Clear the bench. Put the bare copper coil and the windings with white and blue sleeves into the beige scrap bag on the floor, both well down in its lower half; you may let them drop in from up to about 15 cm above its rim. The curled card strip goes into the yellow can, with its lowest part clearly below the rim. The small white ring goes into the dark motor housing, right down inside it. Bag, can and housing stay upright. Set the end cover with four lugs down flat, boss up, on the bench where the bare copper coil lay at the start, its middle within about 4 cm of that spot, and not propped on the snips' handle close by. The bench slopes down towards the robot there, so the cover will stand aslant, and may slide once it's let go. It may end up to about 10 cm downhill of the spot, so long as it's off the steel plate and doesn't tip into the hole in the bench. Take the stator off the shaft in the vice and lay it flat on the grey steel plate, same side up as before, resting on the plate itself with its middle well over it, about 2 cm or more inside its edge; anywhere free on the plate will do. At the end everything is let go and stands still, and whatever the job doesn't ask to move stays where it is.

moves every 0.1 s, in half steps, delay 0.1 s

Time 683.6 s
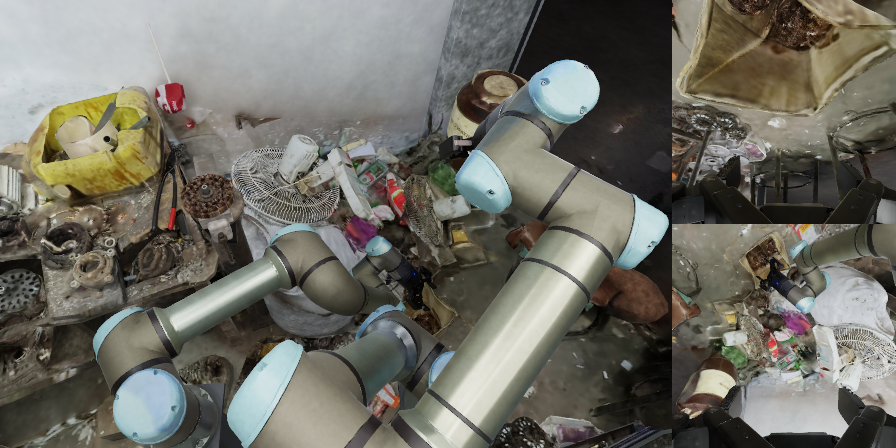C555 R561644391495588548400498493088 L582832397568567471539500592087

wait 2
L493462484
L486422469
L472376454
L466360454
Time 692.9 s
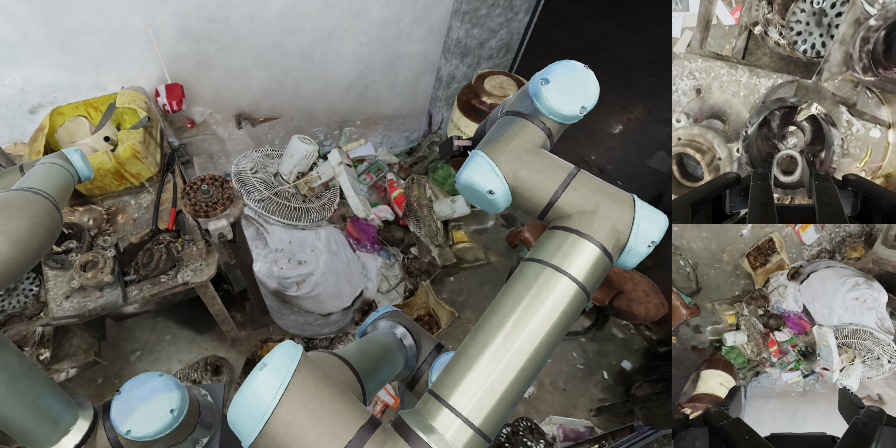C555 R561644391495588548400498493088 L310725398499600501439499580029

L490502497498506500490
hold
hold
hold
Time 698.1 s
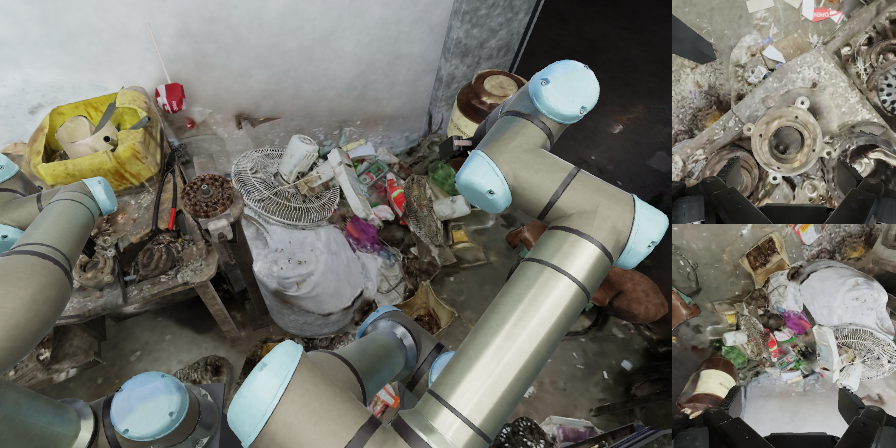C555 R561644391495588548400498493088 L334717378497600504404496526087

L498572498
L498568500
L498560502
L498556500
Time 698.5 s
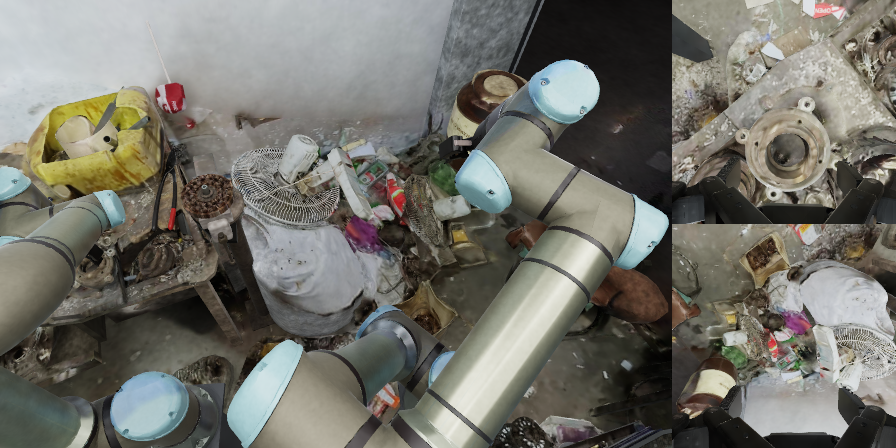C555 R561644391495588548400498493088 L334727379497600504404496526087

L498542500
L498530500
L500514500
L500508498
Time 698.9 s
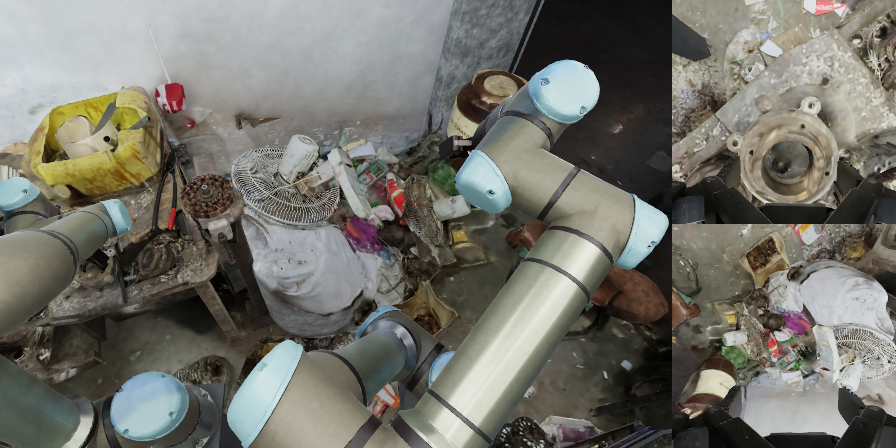C555 R561644391495588548400498493088 L334734379497600504404496526087

L500504498498500500460
L500502500498500500460
L500502500498500500460
L500500500500500500460
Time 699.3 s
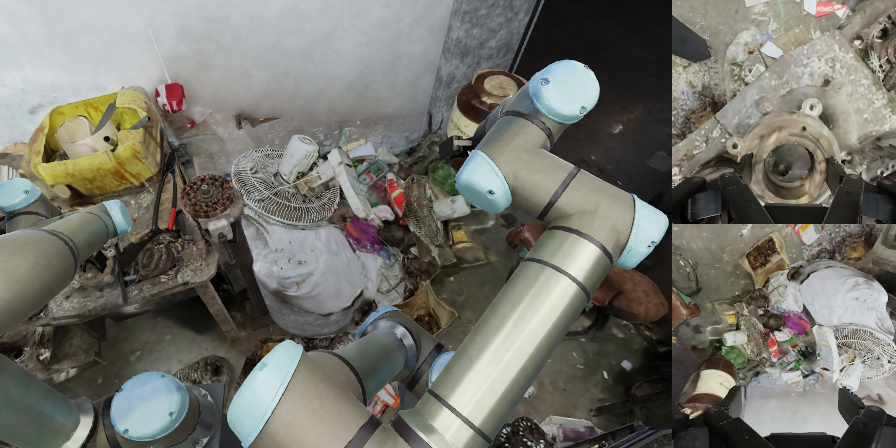C555 R561644391495588548400498493088 L334735378497600503404496526068

L500500500500500500460
L500500500500500500460
L500500500500500500460
hold
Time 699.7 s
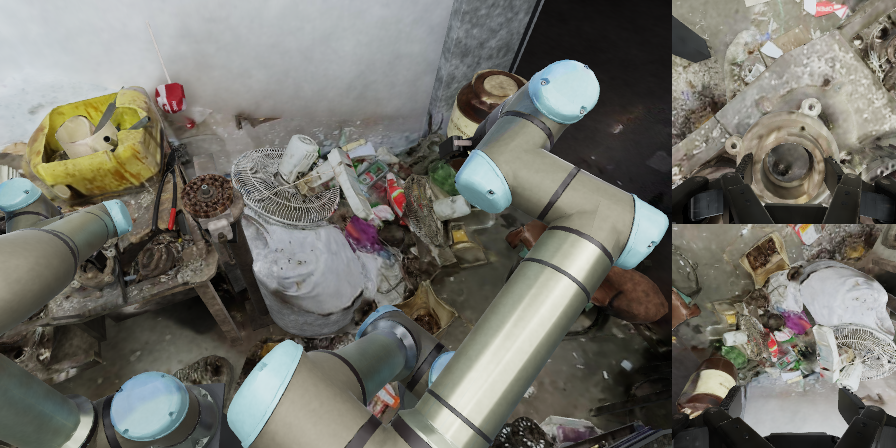C555 R561644391495588548400498493088 L334735378497600504404496526067

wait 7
L504472496
L510444493
L510410499
L506398508502500498490
L505414558510500495490
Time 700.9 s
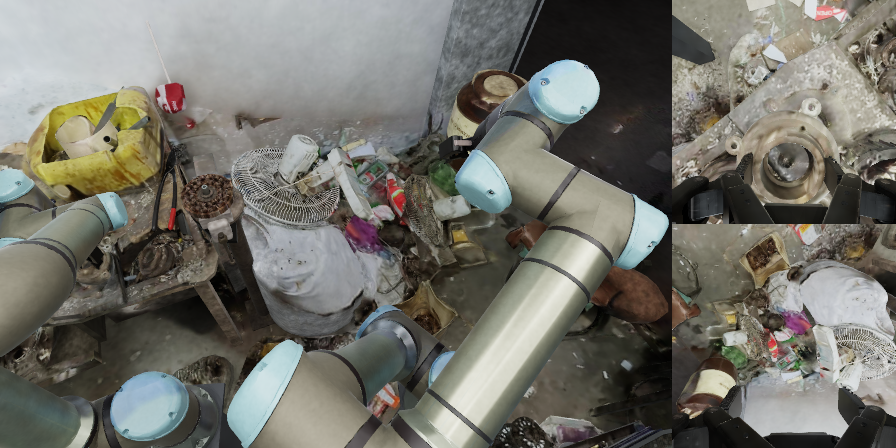C555 R561644391495588548400498493088 L335725378497600503404496526067

L510440603519500489490
L514478641523500485490
L514496649523502483490
L513522635519502487490
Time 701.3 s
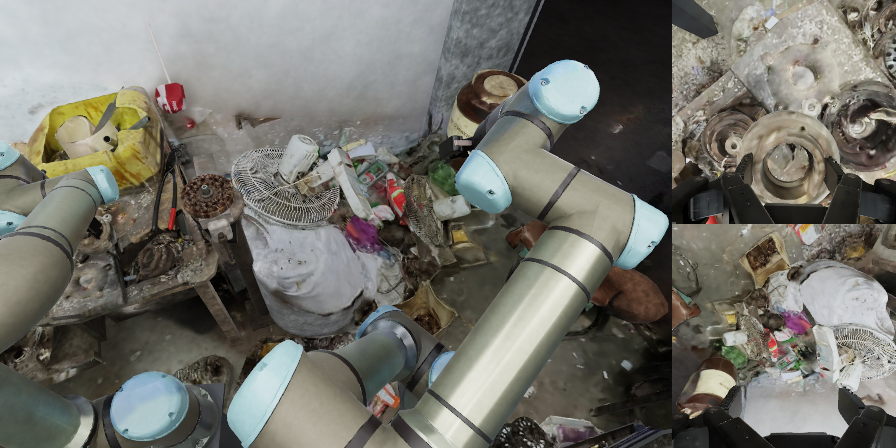C555 R561644391495588548400498493088 L337715396503599514403500526067

L512536617517502489490
L512556579508500494490
L509564557
L506556530
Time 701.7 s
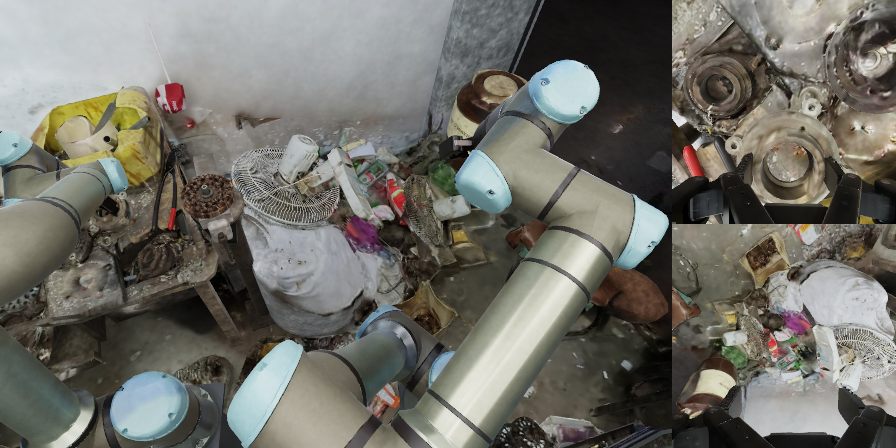C555 R561644391495588548400498493088 L339722415509597523404503527067

L503544518
L503526510
L504522506
L502512502
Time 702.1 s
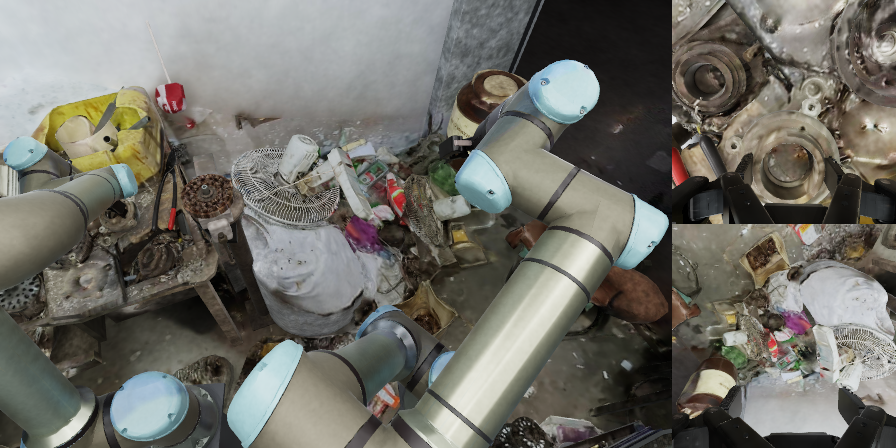C555 R561644391495588548400498493088 L340729418509597523404503527067

L500508500
hold
hold
R469514518499500512500 L500502500500500500521
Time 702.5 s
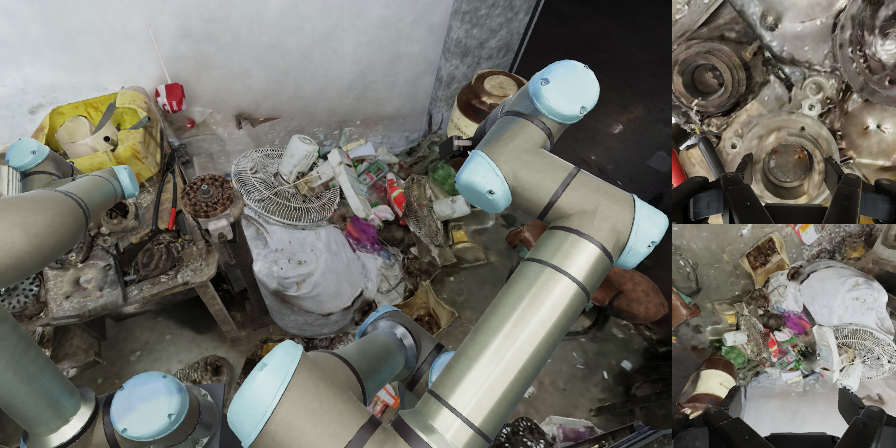C555 R561644391495588548400498493088 L340730418509597523404503527067

R436526537499500522500 L500502500500500500521
R399542557498500536500 L496466492500500500521
R386546562498502540500 L493432484500500500514
R376552561497502546500 L486394471498496500500
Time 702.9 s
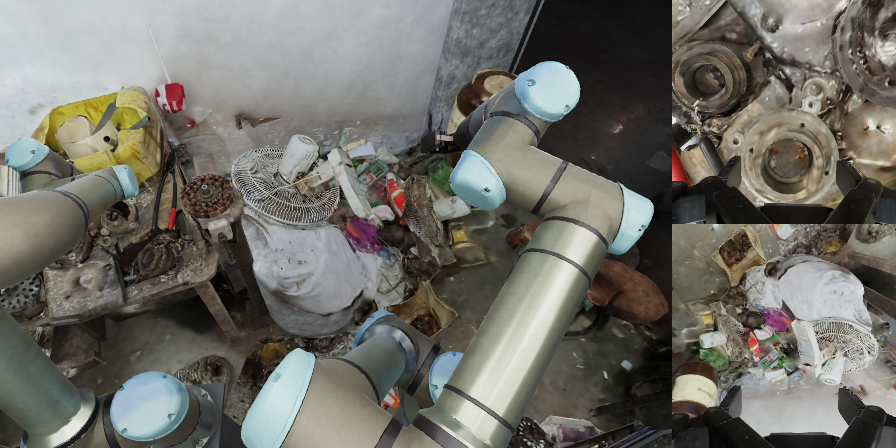C555 R549648397482586547402483494088 L340727417509597522404503527086

R373554557497502546500 L480386465498492500500
R371554549497500546500 L469374450494480502500
R367554543497500548500 L461372438490470503500
R366554531497500548500 L454368429486462503500
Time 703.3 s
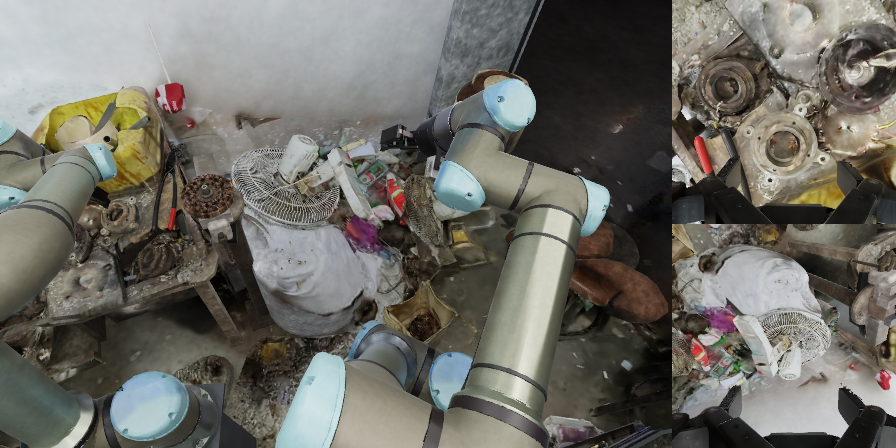C555 R526658408459578546410456495088 L336707410507598520402503520087

R365556521497502550500 L452368427486460503500
R363556507497502550492 L454372427488462503500
R364558497497500552492 L456376429488462503500
R369554479497500548489 L465404444490472503500
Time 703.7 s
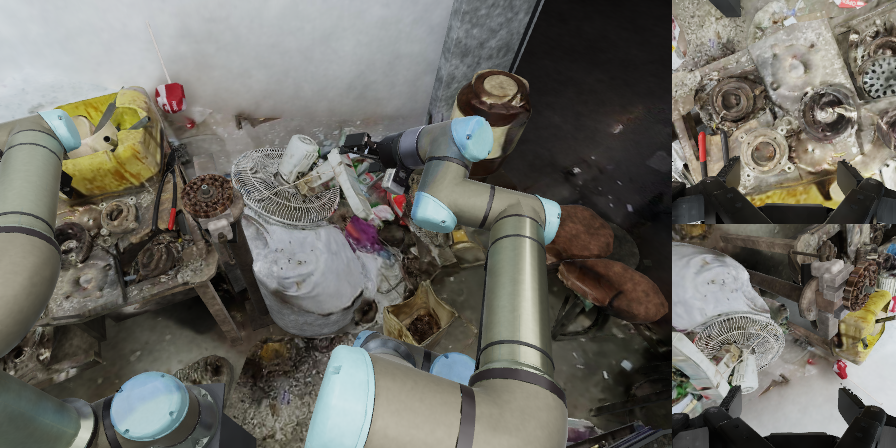C555 R502668411437562546428430496084 L328684397501599513400502495087

R376552469497500546500 L472426460492478502500
R390544460498502540493 L489466479496490502500
R402542457498500538500 L494482492
R414536453498500534493
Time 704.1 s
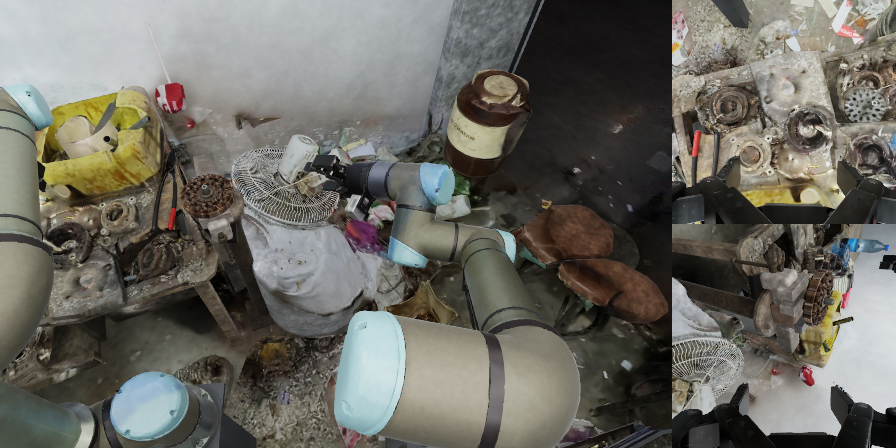C555 R480676406422543546450413497074 L324672391499600508401500483087

R418536453496500532500
R424532454496500528494
R428530454497500526500
R430530454499500526494
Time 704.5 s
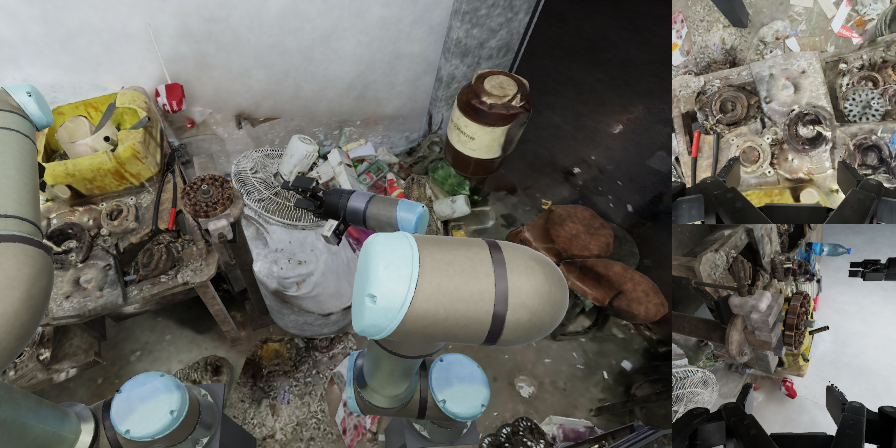C555 R466682398415528546468405498068 L324672391499600508401500483087

R426532454498502528500
R421536450498502530493
R415536449498500532500
R404534459496500530493
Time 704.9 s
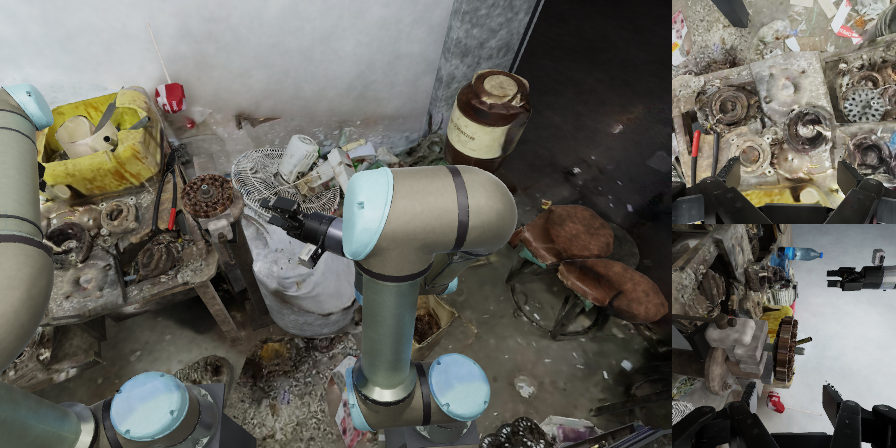C555 R452688389412512546485401499061 L324672391499600508401500483087

R397530472496500528500
R412516497499500516500
R435508514500500508500
R469500516
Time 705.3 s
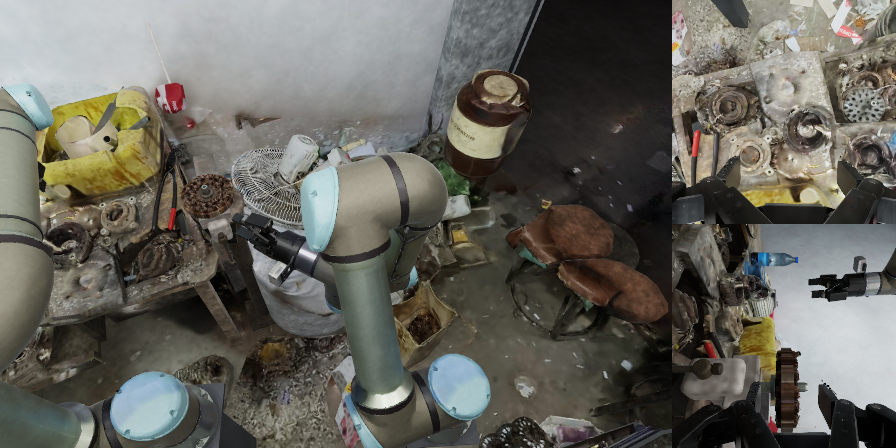C555 R436692385411500546500400500056 L324672391499600508401500483087

R486502505
hold
hold
R475502513
R451502525
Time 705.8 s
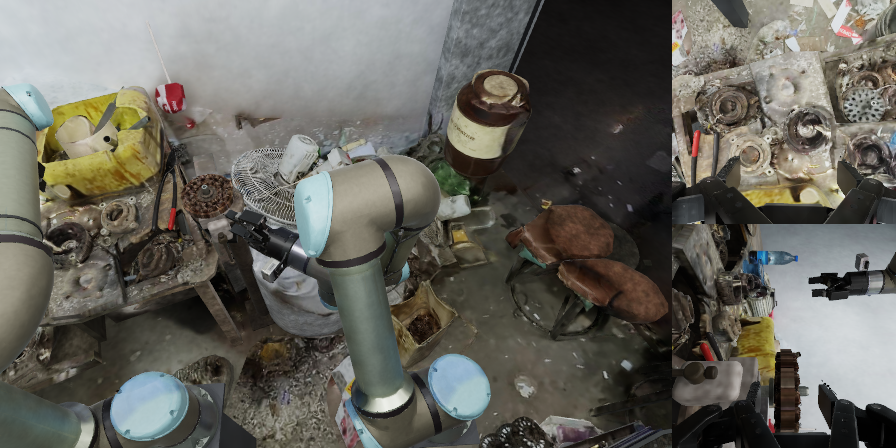C555 R432692387411500546500400500056 L324672391499600508401500483087

R430500536
R432500534
R448502527
R465502518
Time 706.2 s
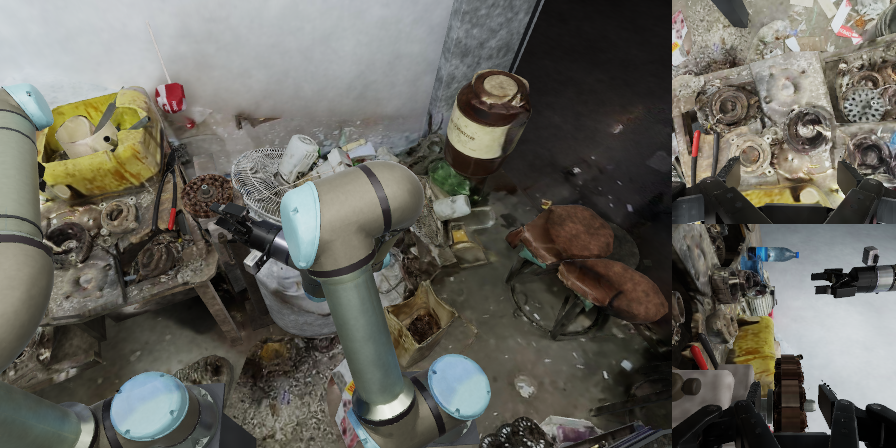C555 R421692392411500546500400500056 L324672391499600508401500483087

R485502509
R492500504
R500502500500500498460
R500500500500500498460
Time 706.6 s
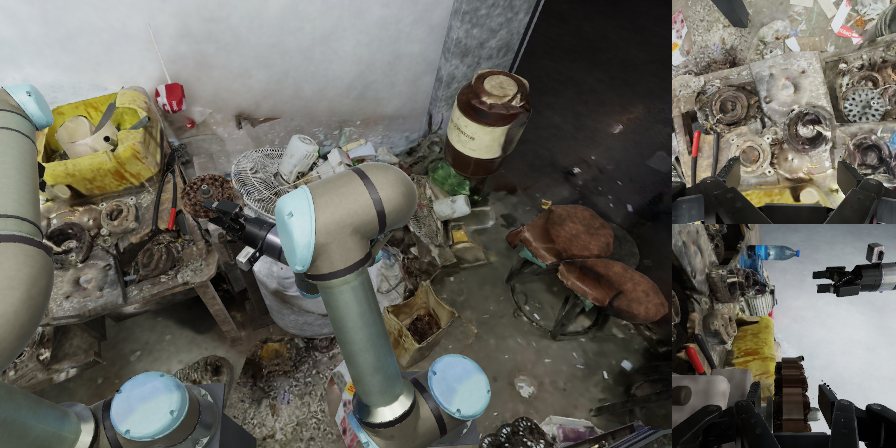C555 R418692394411500546500400500056 L324672391499600508401500483087

R500500500500500500460
R500498500500500500460
R500500500500500500465
R500500500500500500465
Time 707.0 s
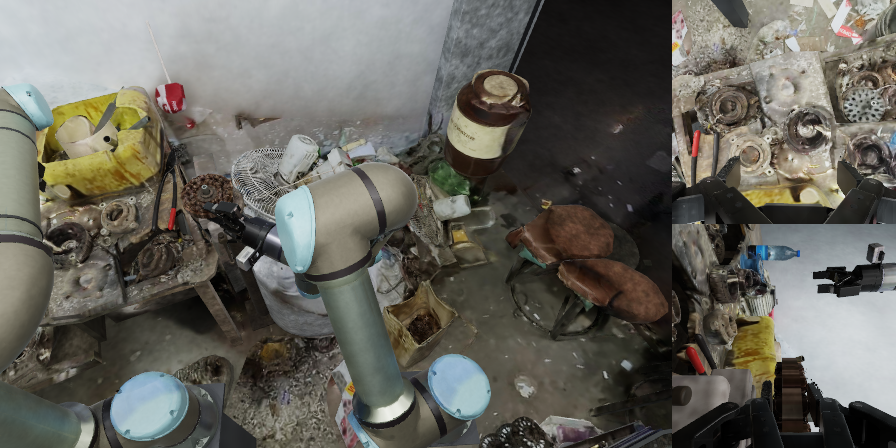C555 R418692394411500546500400500035 L324672391499600508401500483087

R500500500500500500465
hold
hold
hold
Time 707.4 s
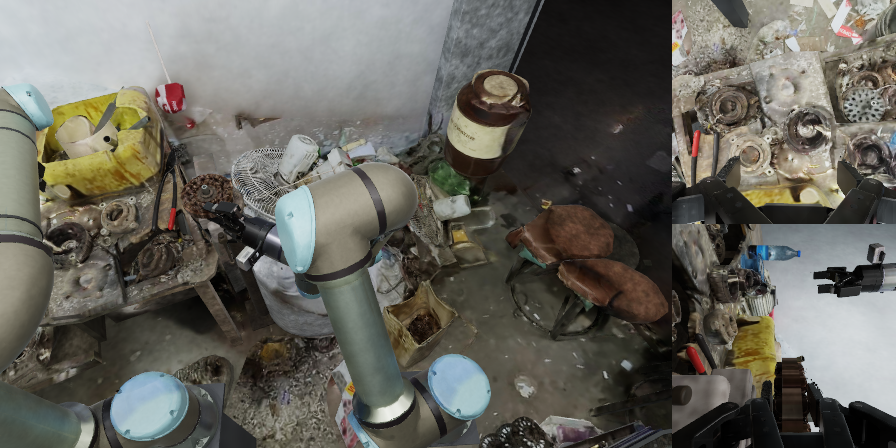C555 R418692394411500546500400500035 L324672391499600508401500483087

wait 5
R500482500
R500464500
R500448500
R500444500
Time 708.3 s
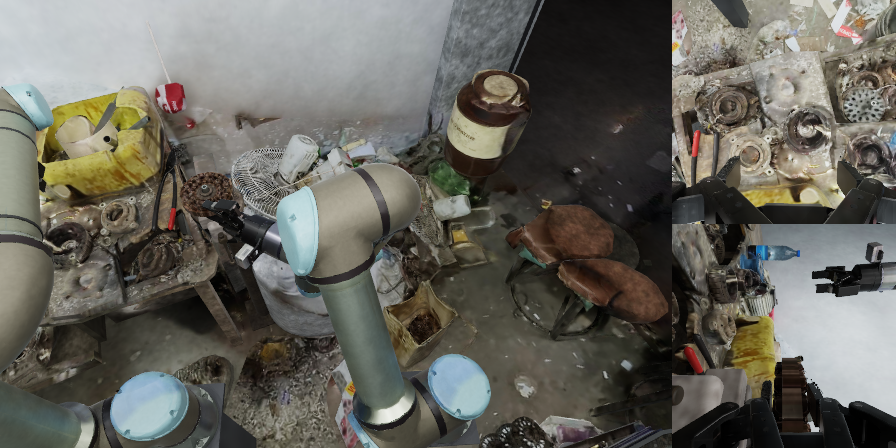C555 R418689394411501546499400501036 L324672391499600508401500483087

R500444500
R500442498
R498440496
R496440494
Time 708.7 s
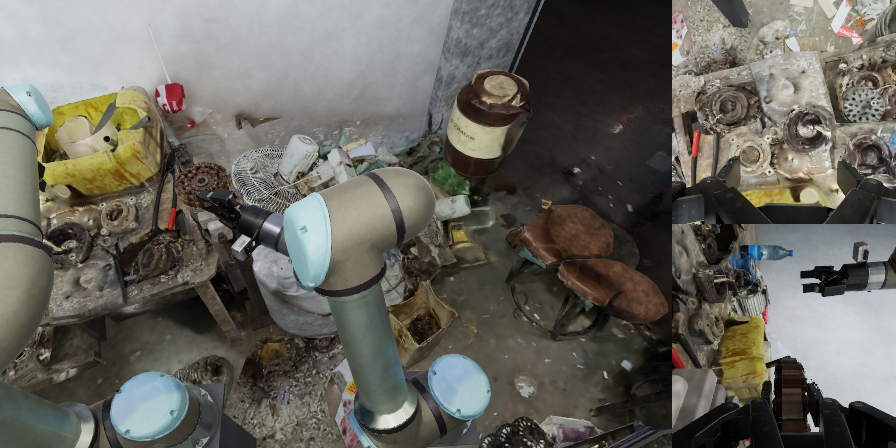C555 R418680394411501546499400501036 L324672391499600508401500483087

R468456470
R441474447
R414496423
R412506425
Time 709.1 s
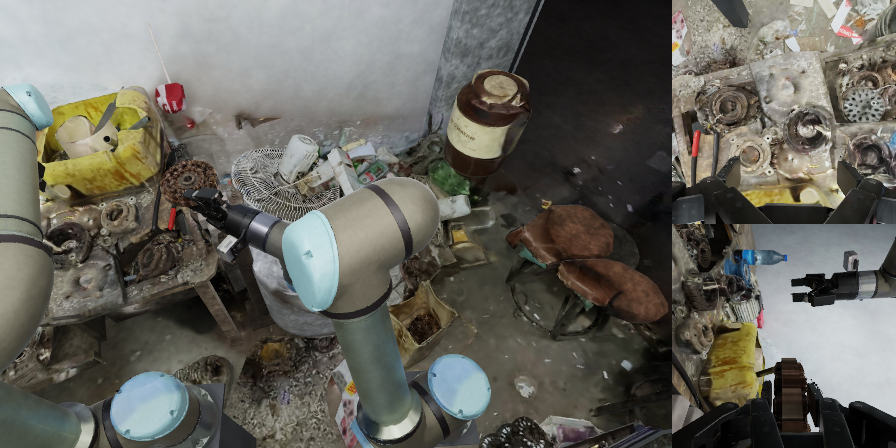C555 R411674388411501546499400500036 L324672391499600508401500483087

R404524429502498502490
R401532434502496502490
R399548442502492502490
R399554448502492502490
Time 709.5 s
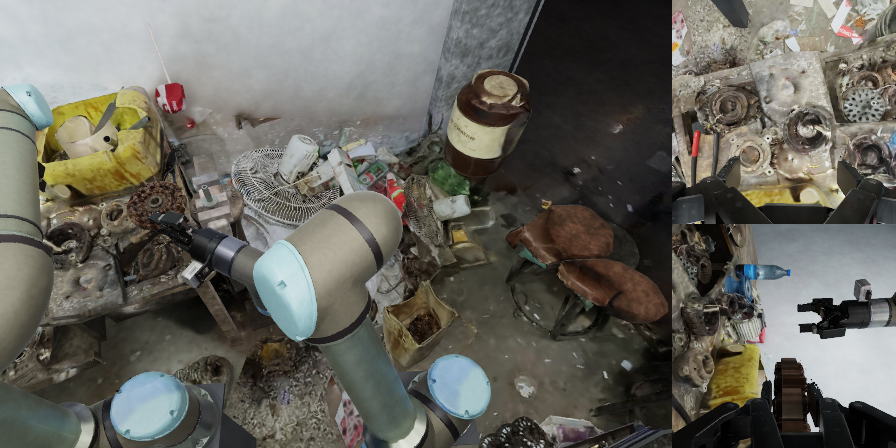C555 R394680375410501545499400500036 L324672391499600508401500483087

R398568458504490502490
R398572460504490504490
R400578464504488504490
R400578464504490504490
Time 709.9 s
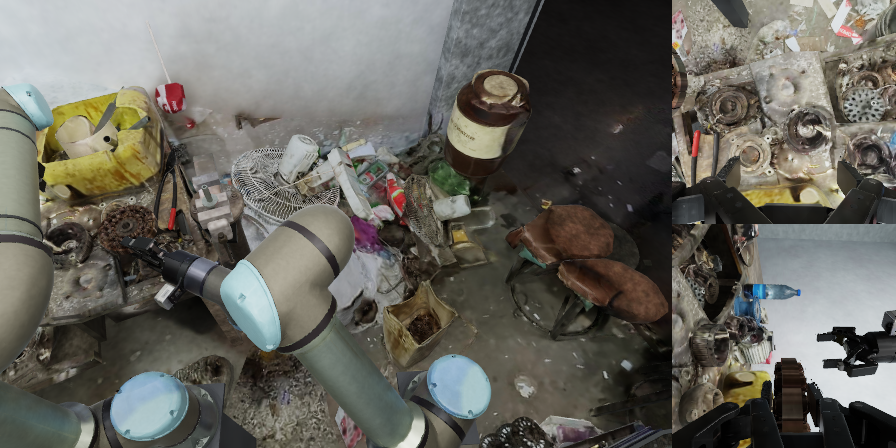C555 R376693368408499539500400499036 L324672391499600508401500483087

R402578467504490502490
R400580466504490502490
R408580469502490502490
R416582469502490504490
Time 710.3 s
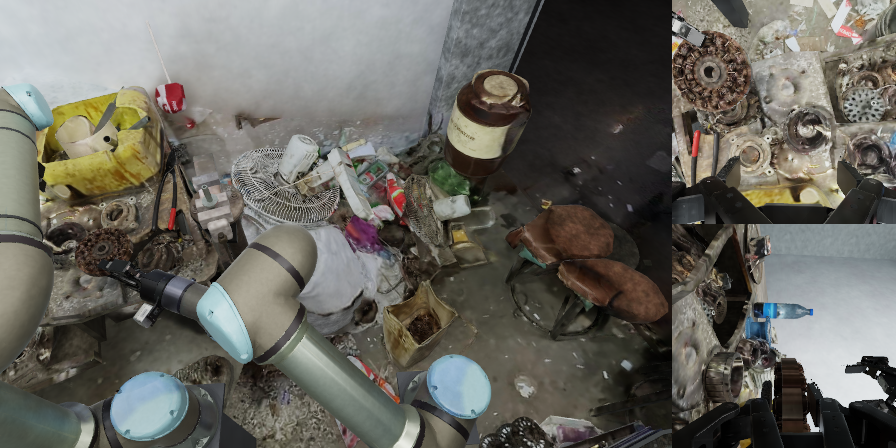C555 R358708362406498533501400497036 L324672391499600508401500483087

R434582470502492502490
R444582471502494502490
R461582474
R471580476
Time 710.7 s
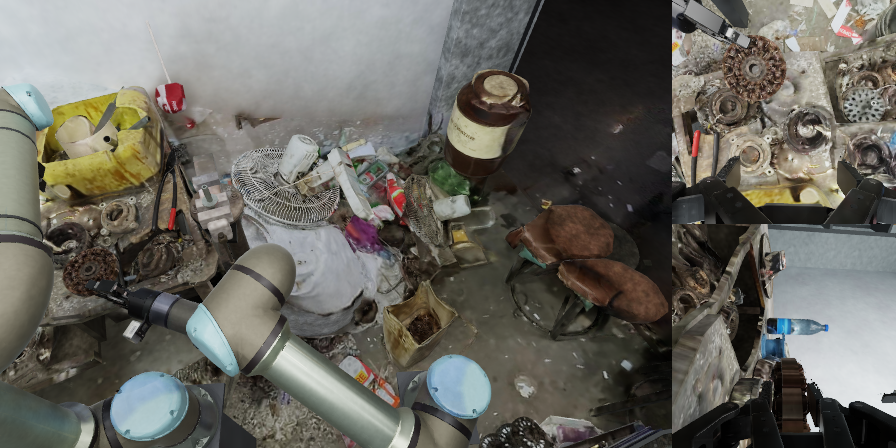C555 R346723356404497528502400497036 L324672391499600508401500483087

R483572481
R485564481
R493546490
R496534494
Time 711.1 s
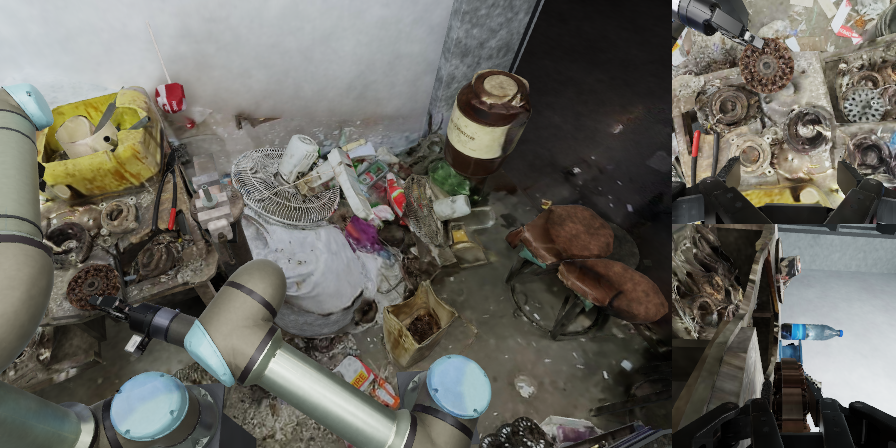C555 R342737353404497528502400497036 L324672391499600508401500483087

R500512500
hold
R500494502
R500492502
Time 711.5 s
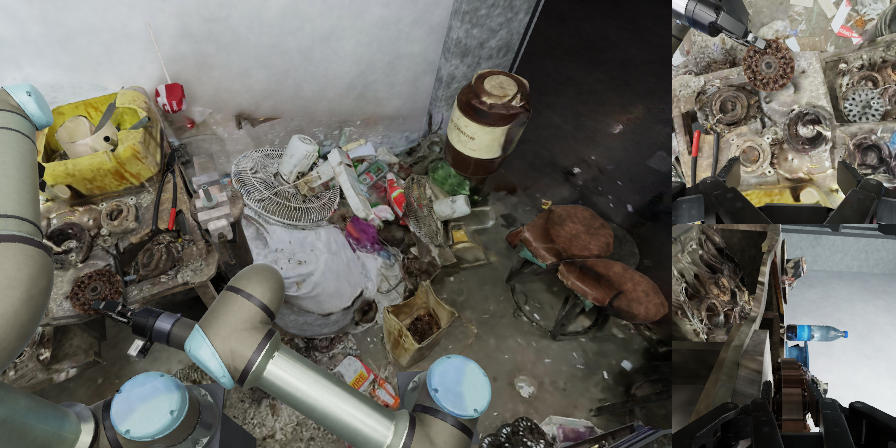C555 R342741352404497528502400497035 L324672391499600508401500483087

R500494500
R502496500
R502496500
R502496500
R500496502
R500496502
R500496502
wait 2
R500504500
R500512502
R500518502
R500520500
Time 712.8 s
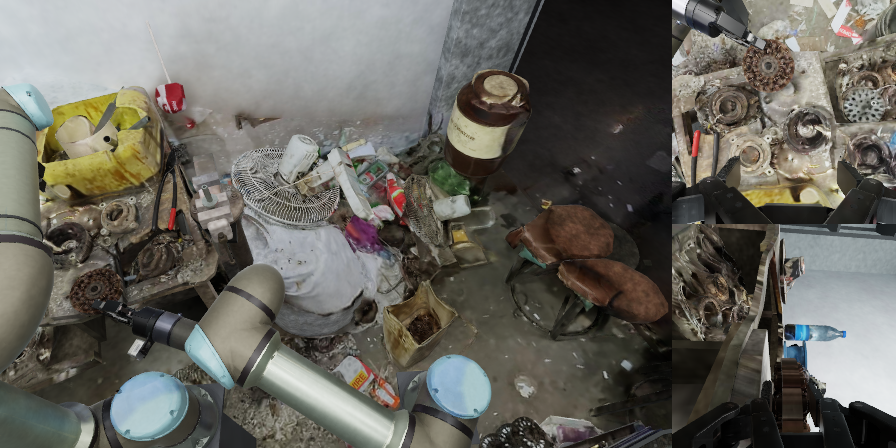C555 R342741353404496528503400496035 L324672391499600508401500483087

R500514500
R500514500
R500508500
R500506500
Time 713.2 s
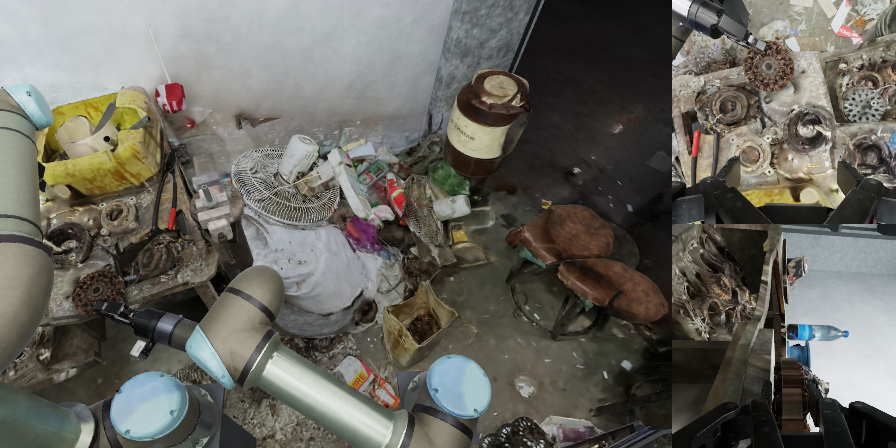C555 R342744353404496528503400496035 L324672391499600508401500483087

R500504500
R500504500
R500504498
R500504498
R500504500
R500504500
R500504500500500500519
R500504498500500500519
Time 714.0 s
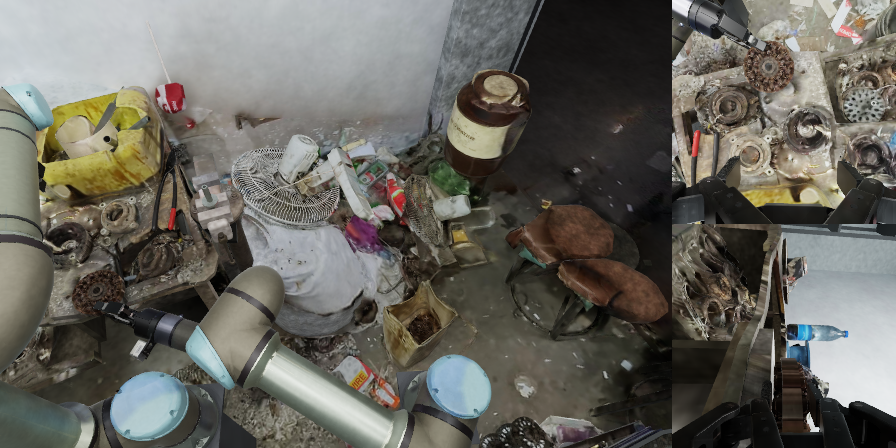C555 R342744353404496528503400496035 L324672391499600508401500483087

R500504498500500500519
R500504498500500500513
R500504500
R500504500
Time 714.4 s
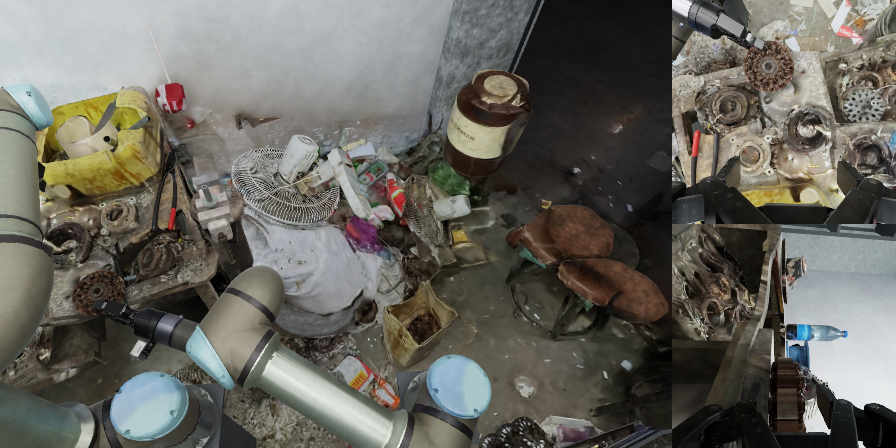C555 R342744353404495528504400496054 L324672391499600508401500483087

R500504500
R500504498
R500504498
R500504498
R500504500
R500504500
R522504493
R545502486
R561498483
R561490485
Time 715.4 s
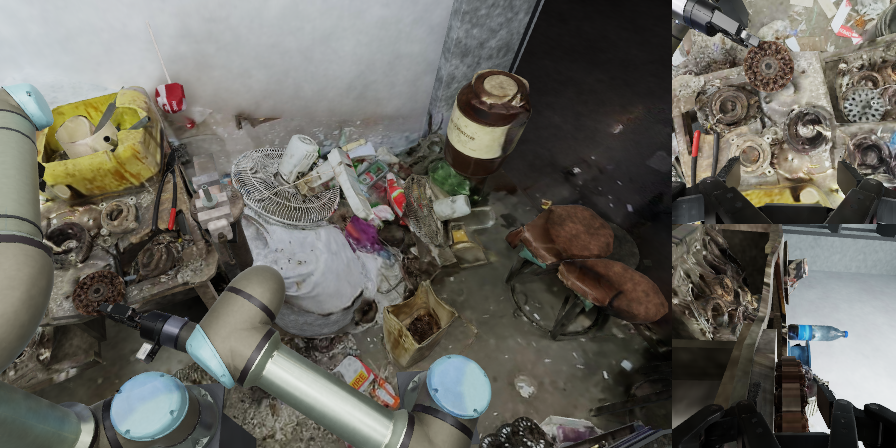C555 R347745351404496528503400496054 L324672391499600508401500483087

R559470487
R559448489
R552424495
R548418499
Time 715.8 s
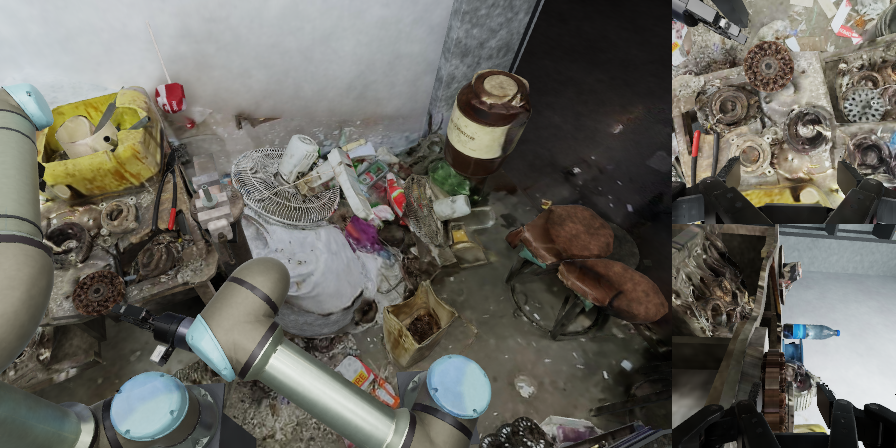C555 R357739349404496528503400496054 L324672391499600508401500483087

R536428500
R528442500
R514470499
R506484500
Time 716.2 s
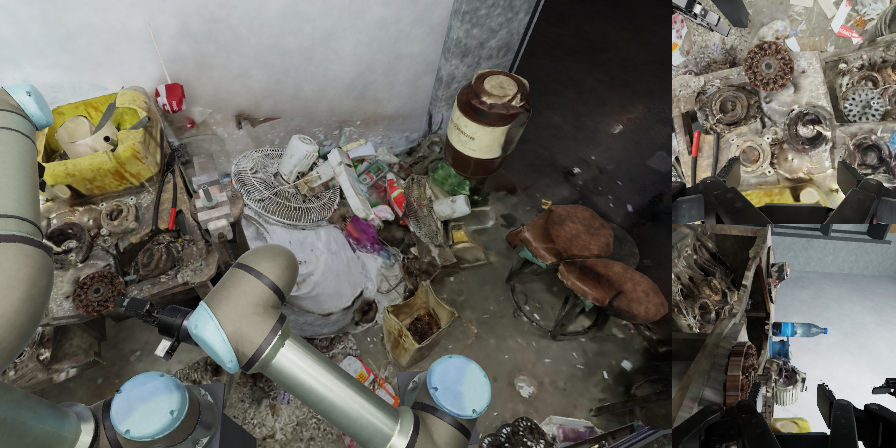C555 R364728349404496528503400496054 L324672391499600508401500483087

hold
hold
hold
hold
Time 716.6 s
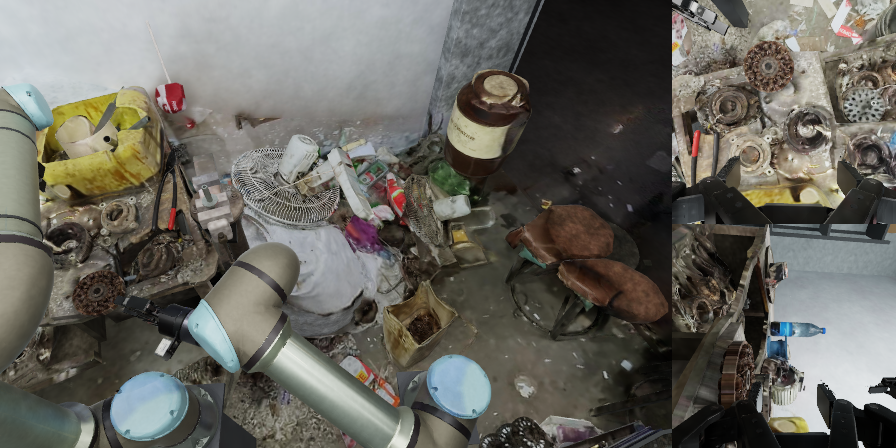C555 R364727349404496528503400496054 L324672391499600508401500483087

hold
hold
hold
hold
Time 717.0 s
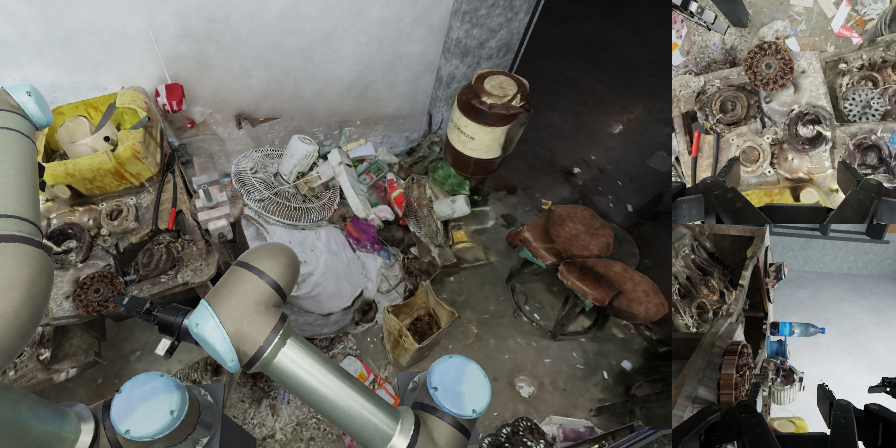C555 R364727349404496528503400496054 L324672391499600508401500483087

hold
hold
hold
hold
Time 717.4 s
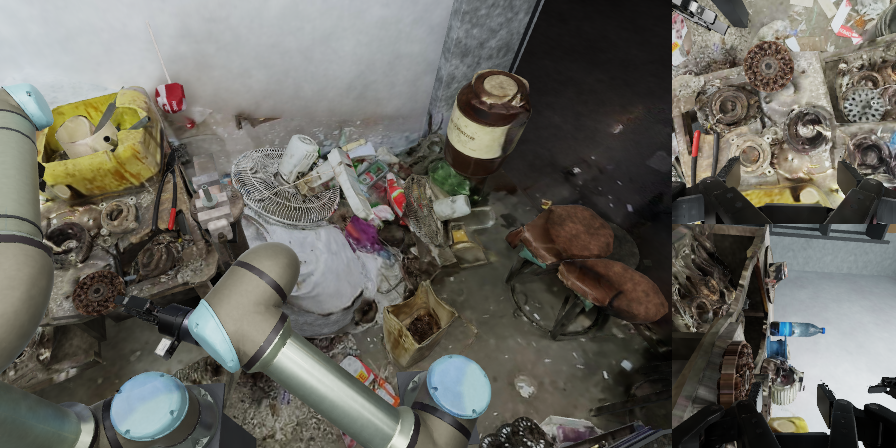C555 R364727349404496528503400496054 L324672391499600508401500483087

done
